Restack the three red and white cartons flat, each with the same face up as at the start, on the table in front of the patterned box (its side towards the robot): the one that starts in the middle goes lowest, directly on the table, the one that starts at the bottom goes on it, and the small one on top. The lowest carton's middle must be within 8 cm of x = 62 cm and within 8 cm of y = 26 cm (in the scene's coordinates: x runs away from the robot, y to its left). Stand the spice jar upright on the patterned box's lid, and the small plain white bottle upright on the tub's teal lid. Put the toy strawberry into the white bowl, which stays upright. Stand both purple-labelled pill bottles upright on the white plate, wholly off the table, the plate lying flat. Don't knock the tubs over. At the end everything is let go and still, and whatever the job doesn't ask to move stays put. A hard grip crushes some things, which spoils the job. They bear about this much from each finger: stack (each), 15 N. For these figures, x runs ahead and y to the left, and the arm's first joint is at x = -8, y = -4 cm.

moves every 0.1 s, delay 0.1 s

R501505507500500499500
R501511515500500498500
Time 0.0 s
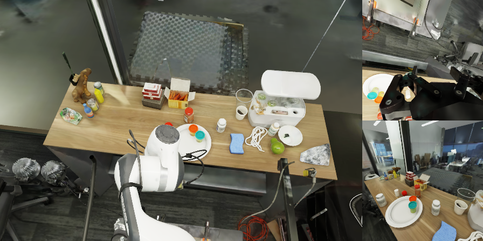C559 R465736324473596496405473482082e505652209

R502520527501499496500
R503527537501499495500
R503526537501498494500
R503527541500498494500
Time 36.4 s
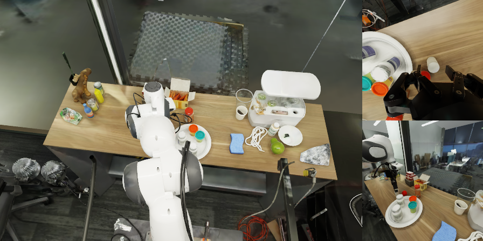C559 R468789407500600499409501541063e487669302

R499521503
R499518503
R499512503
R499509503
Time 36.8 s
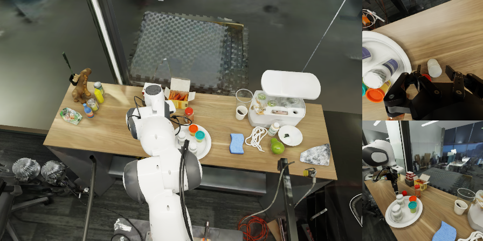C559 R469794407501600499409501541063e486671304

R499506503501500501460
R499505503501500501460
R499505503501500500460
R499505503501499500460
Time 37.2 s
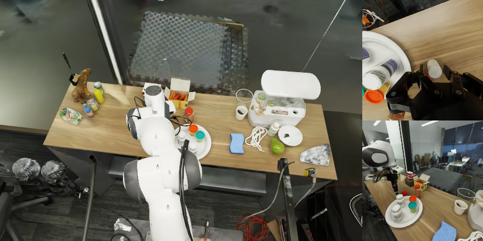C559 R468794407500600499409501542048e486672304

R499505502501499500460
R499505502500499500465
R499504501500499500467
R500504501500499500468
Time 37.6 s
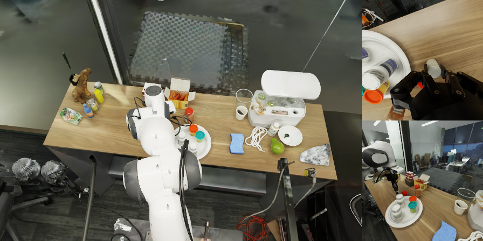C559 R468795408500600500409500542032e486672305

R500504501500500500468
R500504501
R500504501
R500504501
R500504501
R500494501
R500485501
R500477501
R500470500
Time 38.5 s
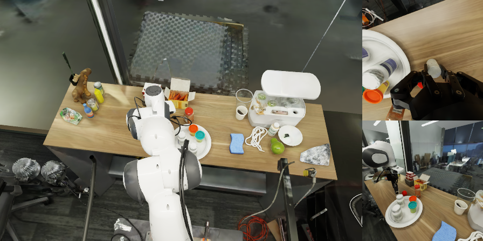C559 R468794408500600500409500541032e486672305

R500470499
R500473497
R501477494
R501480493
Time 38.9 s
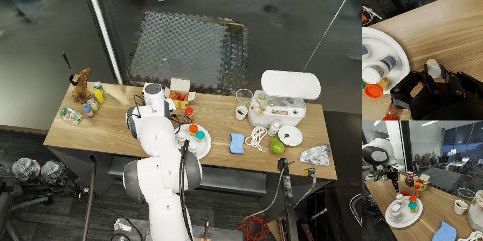C559 R468792410500600502409499541032e486671304

R501482492
R501482492
R501483493
R501487494
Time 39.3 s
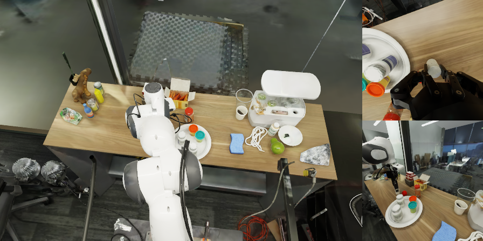C559 R468790410500600501409499541032e487671303

R501494496
R501500497
R501504498
R501505499
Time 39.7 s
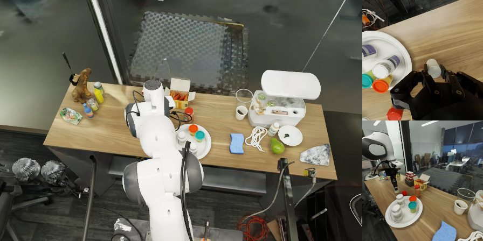C559 R468786408500600500409500541032e487669302

R501505500
R501505500
R501504501
R500503502
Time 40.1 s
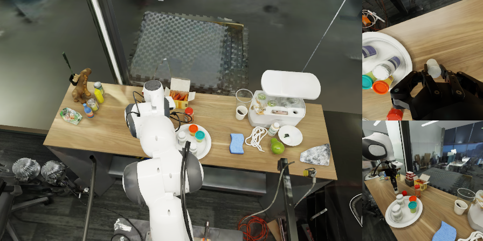C559 R468786407500600499409500541032e487669302

R500502503
R500501503
R500501503
R501500504
R501500504
R501490503
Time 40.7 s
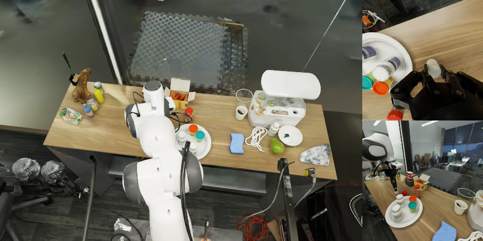C559 R468787407500600499409501542032e487669302

R501480503
R509461501
R517445497500499500490
R530444491499498500490
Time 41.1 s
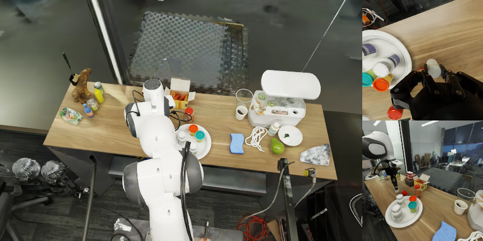C559 R468785409500600501409500541032e487668301

R540451485498497500490
R546461482497496501490
R537476481497496501490
R538486479497495501490
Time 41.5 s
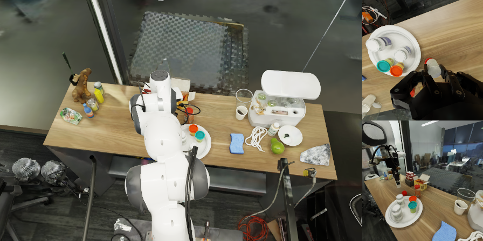C559 R479770410501600502409500542032e491663296

R538492477497495501490
R543493476497494501490
R535493479497495501490
R537491480498495501490
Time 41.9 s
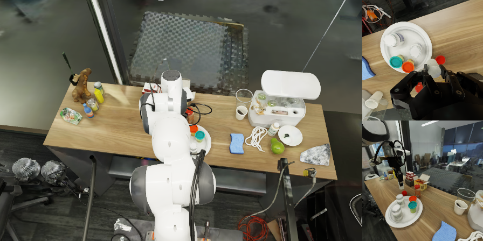C559 R491769408502600501408501539032e495661294

R538491480498495502490
R542491479498495502490
R534491480499495502490
R535494480499495502490
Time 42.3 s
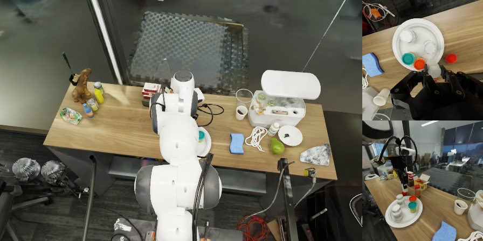C559 R503768406502600501407502537032e498660293

R535497480499495502490
R538500481499495503490
R531500484500496503490
R522508487500496503490
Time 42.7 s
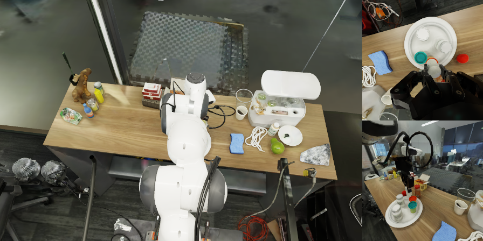C559 R513768403503600500406503535032e500659291

R512513489501497503490
R506518491501497503490
R504519493501497503490
R505517495501498503490
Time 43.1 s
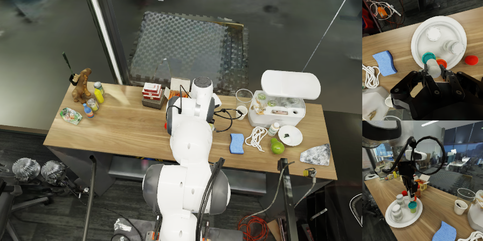C559 R520772400503600499406503533032e502659291

R504512497501498503490
R502510498501498503490
R500509499501498503490
R499509499501498504490
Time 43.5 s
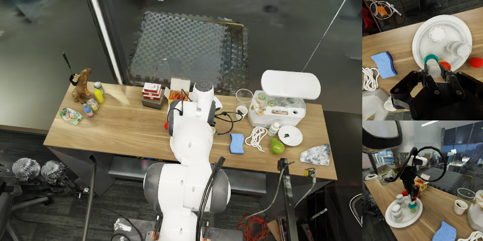C559 R521776399503600499406503533032e503660293

R499510499501498504490
R499511499501499503490
R499510499501499503490
R499507499501499503490
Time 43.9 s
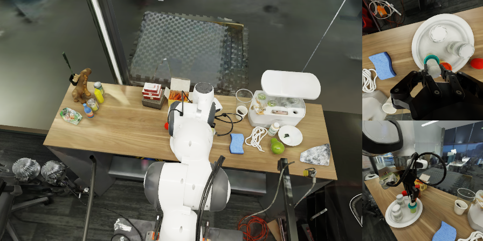C559 R522779399503600499405503532032e503660294

R499503499501499503490
R498502499501499503490
R498502499501499503490
R499502498500499503490
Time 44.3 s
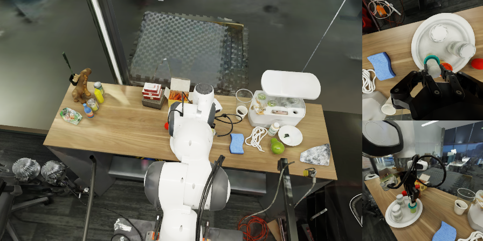C559 R521780400502600500405502532032e503661294

R499502498
R499501498
R499501498
R498501498
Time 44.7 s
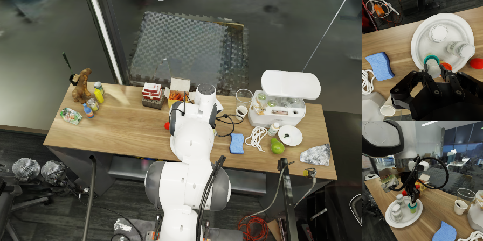C559 R522780400500600500405500532032e503661294

R498501498
R498501498
R498501498
R498501498
R498501498500500500518
R498501499500500500518
R498501499500500500518
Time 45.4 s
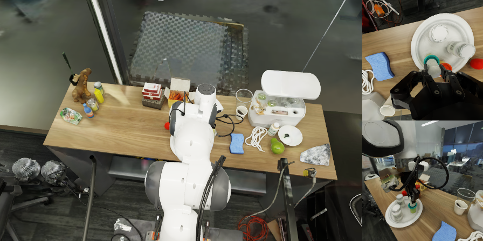C559 R521780399500600500405500532035e503661294

R500499500500500500512
R502495504
R503494506
R503494505
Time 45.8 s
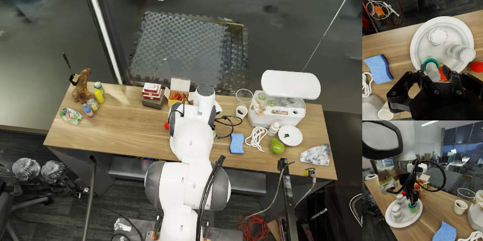C559 R520782398500600499405500531049e503661294

R503494504
R503495503
R502497502
R501498500
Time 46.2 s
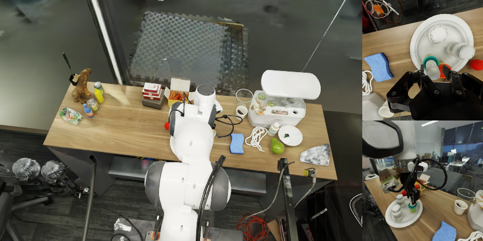C559 R521781399500600500405500531049e503661294

hold
R500491498
R500482498
R496465501500500500500
R493452503500499499500
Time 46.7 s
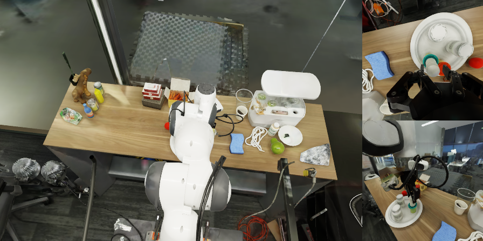C559 R521778400500600501405499531049e503660293

R482458512501498499500
R473469519502498498500
R467484524503498497500
R464496527503498497533
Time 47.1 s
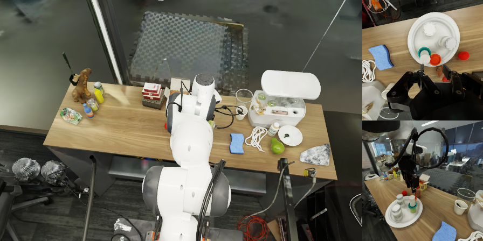C559 R517765405499600506405498530049e502658290

R465503531503498496533
R467506536504498496531
R468509541505498496522
R468510543506498496514
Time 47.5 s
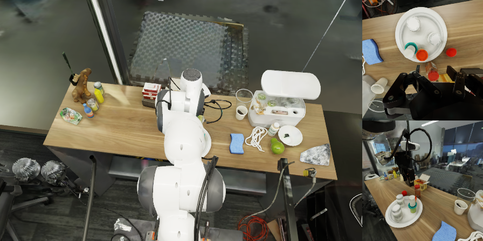C559 R506763410499600509404497527068e499659291

R469510544506498496506
R468509544507498495500
R467508544507498495500
R466508544507498496500
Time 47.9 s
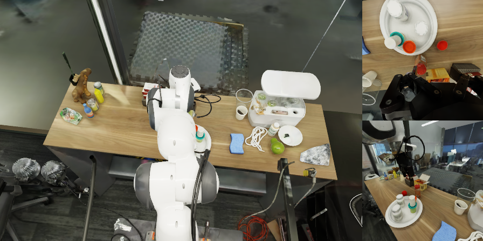C559 R495763421501599515403497524082e496663297

R466508544507498496500
R466508545507498496500
R467509545507498496500
R465509546507498496500
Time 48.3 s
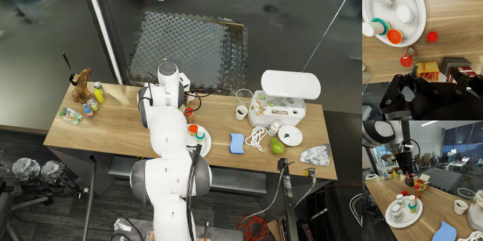C559 R484763431502598521402497521082e492668302

R465509547507498496500
R465509546508498496500
R464509547508498496500
R464509547508498496500
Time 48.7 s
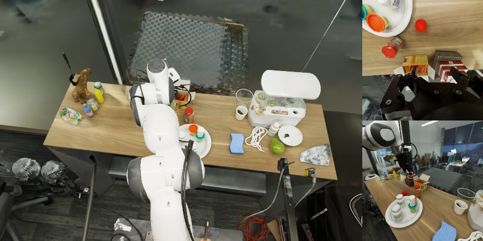C559 R474763441503596527402498518082e488675307

R465508546508498496500
R475508537506499497500
R479509533505499497500
R483508529505499496500
